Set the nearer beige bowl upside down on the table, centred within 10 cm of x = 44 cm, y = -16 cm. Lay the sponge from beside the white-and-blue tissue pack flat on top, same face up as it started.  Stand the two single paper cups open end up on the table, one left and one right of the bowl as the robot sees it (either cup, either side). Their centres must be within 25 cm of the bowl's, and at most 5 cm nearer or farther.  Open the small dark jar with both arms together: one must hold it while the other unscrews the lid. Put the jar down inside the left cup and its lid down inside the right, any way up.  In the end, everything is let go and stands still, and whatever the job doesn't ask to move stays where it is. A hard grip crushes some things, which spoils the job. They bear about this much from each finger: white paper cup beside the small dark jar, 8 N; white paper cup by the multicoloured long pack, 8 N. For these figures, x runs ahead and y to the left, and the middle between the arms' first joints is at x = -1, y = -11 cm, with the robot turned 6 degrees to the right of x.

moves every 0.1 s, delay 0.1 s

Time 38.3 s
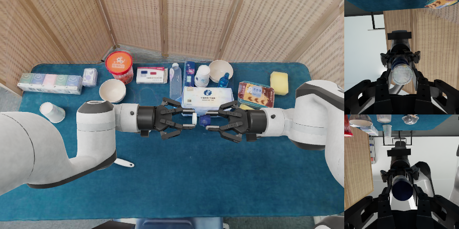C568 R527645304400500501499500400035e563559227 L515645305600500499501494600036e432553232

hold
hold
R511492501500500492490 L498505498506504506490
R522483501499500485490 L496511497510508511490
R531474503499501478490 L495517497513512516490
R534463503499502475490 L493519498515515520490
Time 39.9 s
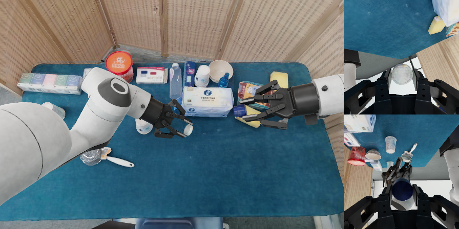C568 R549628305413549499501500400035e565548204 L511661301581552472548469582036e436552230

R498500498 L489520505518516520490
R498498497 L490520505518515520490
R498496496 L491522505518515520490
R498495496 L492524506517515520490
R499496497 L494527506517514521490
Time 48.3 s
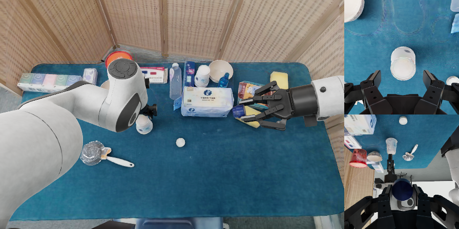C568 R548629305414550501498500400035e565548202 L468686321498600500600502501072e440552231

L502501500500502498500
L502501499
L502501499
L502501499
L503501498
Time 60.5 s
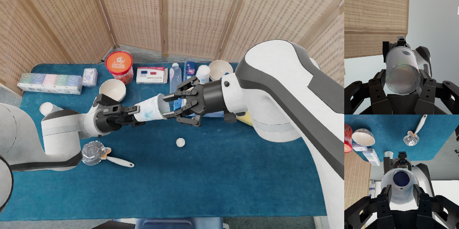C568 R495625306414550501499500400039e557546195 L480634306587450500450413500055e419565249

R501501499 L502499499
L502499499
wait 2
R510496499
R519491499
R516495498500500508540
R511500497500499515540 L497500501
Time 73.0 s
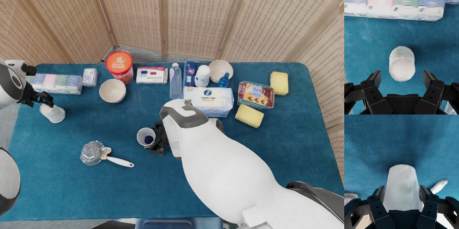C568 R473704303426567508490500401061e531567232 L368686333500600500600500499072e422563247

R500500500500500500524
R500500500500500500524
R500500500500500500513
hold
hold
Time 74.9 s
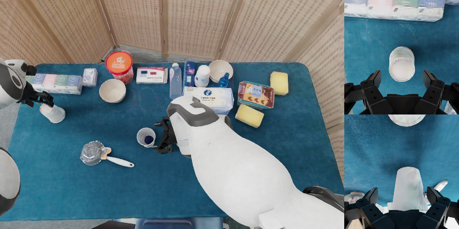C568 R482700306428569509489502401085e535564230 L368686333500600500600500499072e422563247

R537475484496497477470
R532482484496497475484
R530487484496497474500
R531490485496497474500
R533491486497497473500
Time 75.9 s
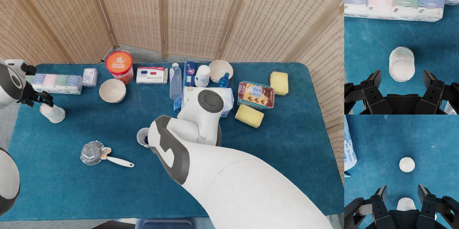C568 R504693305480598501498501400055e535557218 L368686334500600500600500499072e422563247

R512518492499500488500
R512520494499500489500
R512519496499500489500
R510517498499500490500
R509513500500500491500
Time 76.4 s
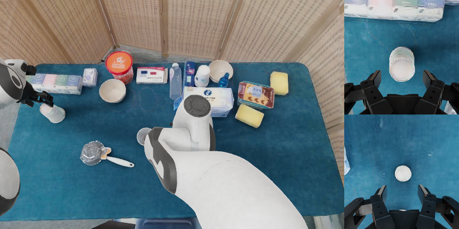C568 R506699303490600500499500400055e532558219 L368686334500600500600500499072e422563247

R508511501500500492500
R508510501500500492500
R508510501500500492500
R508507501500501492500
R508505501500501493500
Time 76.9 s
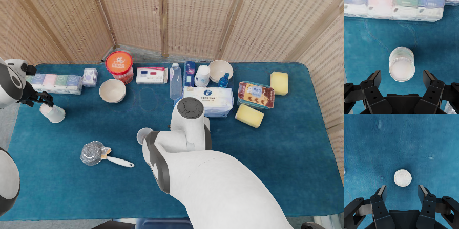C568 R506703302495600500499500400055e529560221 L368686334500600500600500499072e422563247

R508502501500501494500
R508501501500500495500
R508500500500500496500
R508500500500500496500
R506500499500501496500
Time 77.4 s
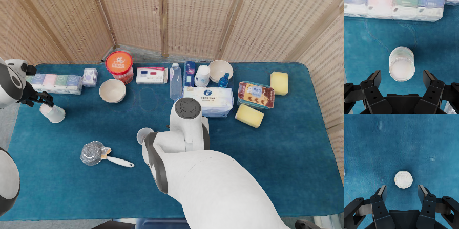C568 R507704303498600500499500400055e527561221 L368686333500600500600500499072e422563247

R504501498
R501501497
R501501497
R501500498
R502500498
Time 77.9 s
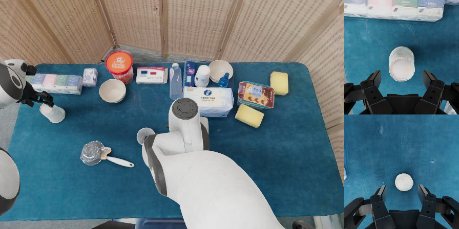C568 R508704303500600500499500400055e527561221 L368686333500600500600500499072e422563247

R501499499
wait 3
R500505499
R500509498
R500513497
R500515497
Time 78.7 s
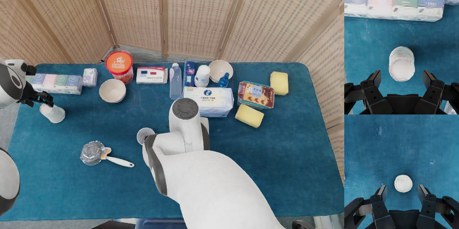C568 R508705302501600499498499400055e527562221 L368686333500600500600500499072e422563247

R499514499
R497514500
R497513502
R496513502502500503500
R496512503502500503500
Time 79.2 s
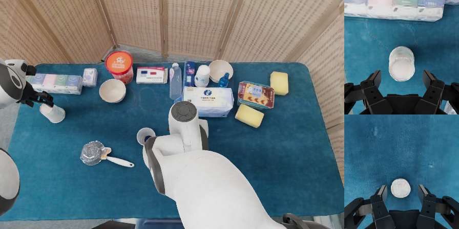C568 R509709301503600499499499400055e525563223 L368686333500600500600500499072e422563247

R496509503501500503500
R496506503501500503500
R496504504501500503500
R495503504502500503500
R495503504502500503500
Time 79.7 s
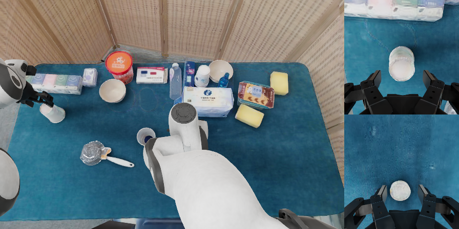C568 R509710301503600499499499400055e525564224 L368686333500600500600500499072e422563247

R496503503501500503500
R497503502
R499502501
R499501501
hold
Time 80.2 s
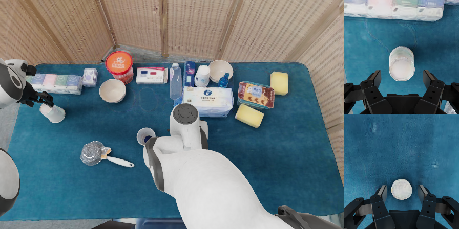C568 R509711302500600500499500400055e525565225 L368686333500600500600500499072e422563247

hold
hold
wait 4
L500508500
L500516500
L500523501
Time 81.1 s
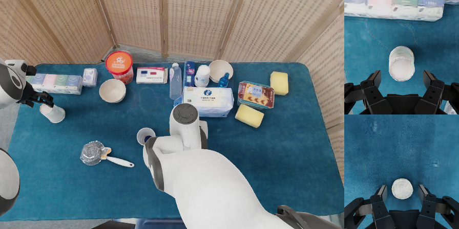C568 R508711302500600500499500400055e525565225 L368687333500600500600500499072e422563247

L499529503
L497529505
L496528507
L496522508
L496516509
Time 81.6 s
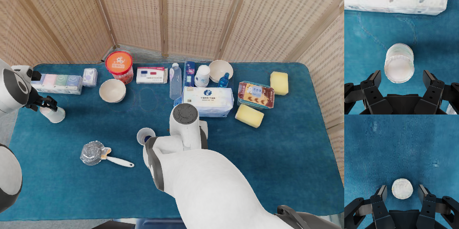C568 R508711302500600500499500400055e525565225 L369692331500600498600500499072e422564249

L496511510502500500483
L496509510502500499483
L496509510502500499483
L496509509
L496507508
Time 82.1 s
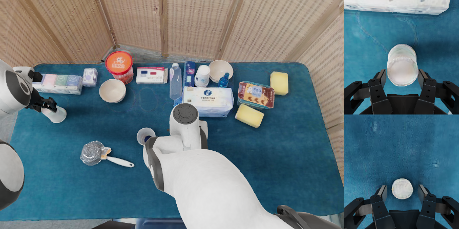C568 R508711302500600500499500400055e525565225 L369695332500600499600500499055e421565250

L498505506
L499502504
L500499502
L501498500
L501497499
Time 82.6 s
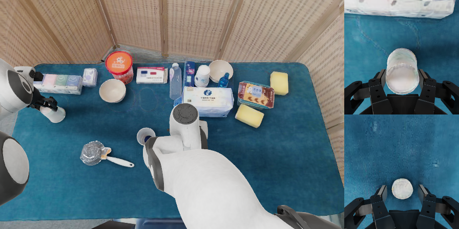C568 R508711302500600500499500400055e525565225 L368696334500600500600500499055e421567252

L501498498
L501501498
L501504498
L501507498
L501509498
L501512498
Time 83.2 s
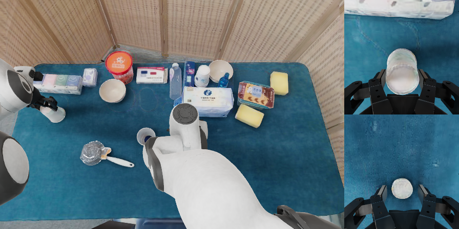C568 R508711302500600500499500400055e525565225 L368697334501600500600499499055e421567253

L500513499
L500510499
L500508499
L500508499
L500508499
L500492499500500499500
L500477499500500497500
L500472499500500497500
L502458498500500494500
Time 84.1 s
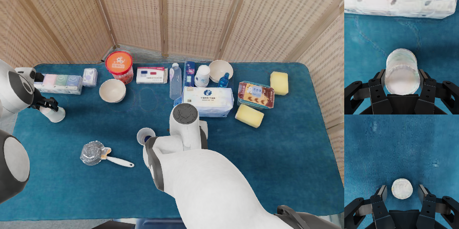C568 R508711302500600500499500400055e525565225 L368698334501600500600499499055e420568253

L504447496499500491500
L505439495499500489500
L504447494500500491500
L509448492500500489500
L516450490499500487500
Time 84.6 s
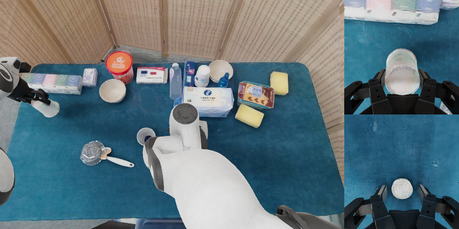C568 R508711302500600500499500400055e525565225 L367684335510599500599490499055e419564248

L520448489499500484500
L529451488499500481500
L537455486499500479500
L534465486499501482500
R500500500500500500460 L539471484499501481500
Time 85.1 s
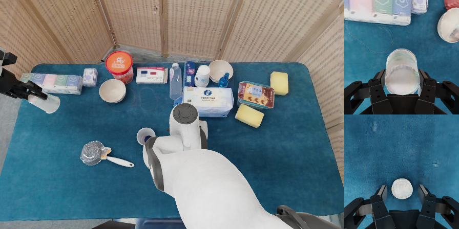C568 R508711302500600500499500400055e525565225 L377669333533594500594467499055e417560242

R500500500500500500460 L543475482499501480500
R500500500500500500460 L539479483499500482500
R500500500500500500460 L540478481499500482500
R500500500500500500464 L544477479499500480500
R500500500500500500464 L540478478498500482500
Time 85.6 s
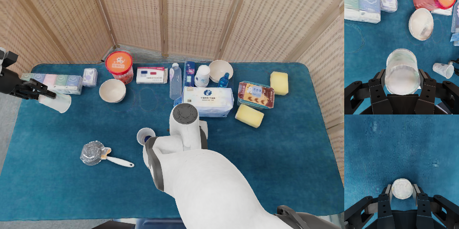C568 R508711302500600500499500400036e525565225 L389665331552585500585448499055e416559241

R500500500500500500464 L542477477498500481500
L545476476499500480500
L540478477499501482500
R500486500500500502490 L542477476499501482500
R500471500500500504490 L545476475499501480500
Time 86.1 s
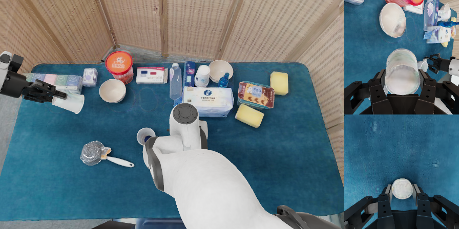C568 R508711302500600500499500400036e525564224 L403661328571571500571429499055e415559240

R500466500500500504490 L540477477499500482500
R499454498500500507490 L538478476498500483500
R499447496500499510490 L537478476498500484500
R500442494500499512490 L539477476498501483500
R503454491500499510490 L531479479499501487500
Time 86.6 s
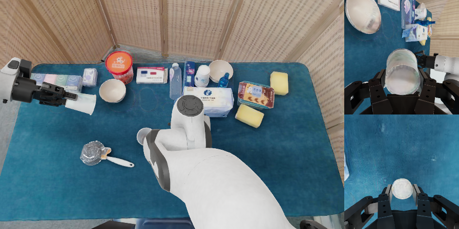C568 R507701304495600500498500400036e530560221 L416657325585553500553415499055e415559239

R504454490501499511490 L532479479499501486500
R503454489501499512490 L534478478499501485500
R502450489501499514490 L538477477498501483500
R500445490501499516490 L542476475498501481500
R500442490501499518490 L545476474498501479500
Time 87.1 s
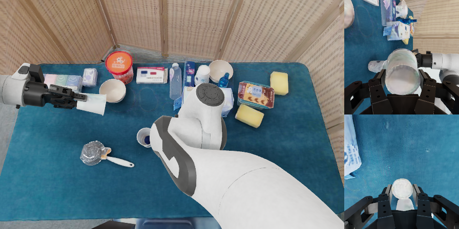C568 R507685305481598500498499400036e539553214 L428653322593536500536407499055e415558239

R500449490501499517490 L540478475498501481500
R500450491501499518490 L540478475498501481500
R500450491501499519490 L541478476498501480500
R500456492502499517490 L537479478498501482500
R500453493502499517490 L539479477498501481500
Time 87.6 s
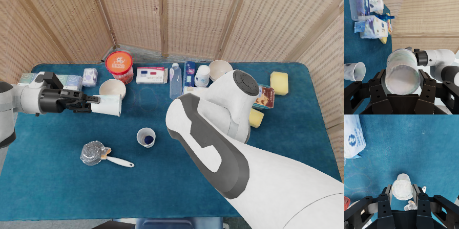C568 R505667305459591499498498400036e549549206 L443648318599513500513401499055e416559240

R500450495502499518490 L540479477498501480500
R500454495502499517490 L536481478498502481500
R501451497502499518490 L538482478498502480500
R502449498502500519490 L539482479498502479500
R502454498502500517490 L535484480498502481500
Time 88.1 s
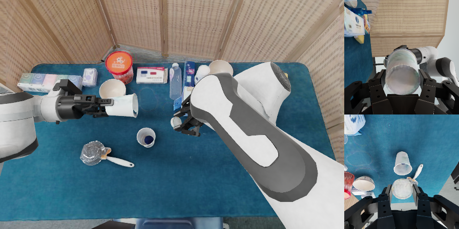C568 R503651305440580500499498400036e554547200 L457642314599490501490401498055e417559241

R503453498502500517490 L537485480498503480500
R502454497502500517490 L536484480498503481500
R502456497502500516490 L535484481498503481500
R504468497502500511490 L526488483498503486500
R504473496502500509490 L522489484498503488500
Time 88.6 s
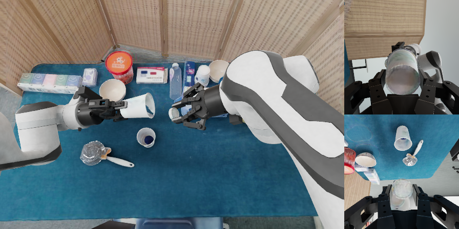C568 R501635306424564500499499400036e558546197 L469638311595468501468405498055e418561245

R503477496502500508490 L518489485499503490500
R503478495501500508490 L517488486499503490500
R504480496501500507490 L517489486499503491500
R506482496501500506490 L515490486498504491500
R506483496502500505490 L514491486498504492500
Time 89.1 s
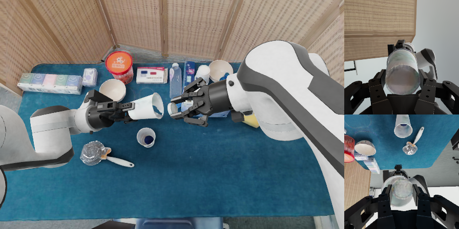C568 R500628306417556500499499400036e559546196 L475636309591458501458409498055e419563247

R506484495502500505490 L512492487498504493500
R505485495501501505490 L512492487499503493500
R505485495501501505490 L512492487499503493500
R506488495501501504490 L510492488499503494500
R506491494 L507493488498504495500
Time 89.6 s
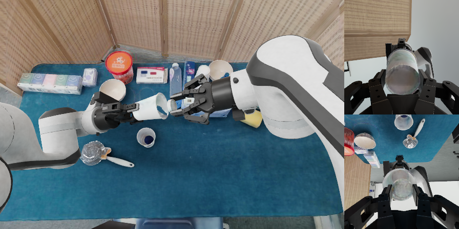C568 R500624307414551500499499400036e560546196 L479635308588453501453412498055e419564249

R507494494 L505494489498504496500
R506495494 L503494489498504497500
R506495494 L503494490499503497500
R506495494 L503494490499503497500
R506496494 L503495491499503498500
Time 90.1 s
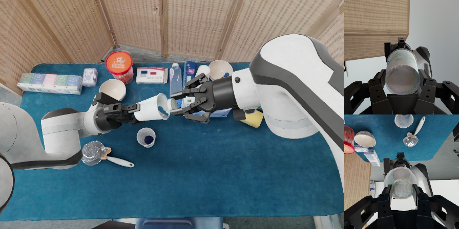C568 R500623307414550501499499400036e560546195 L480634307587451501451413498055e419565249

R504498494 L502497493
R502500494 L500499496
R500502495 L499499498
R499503497 L498499499
R499503499
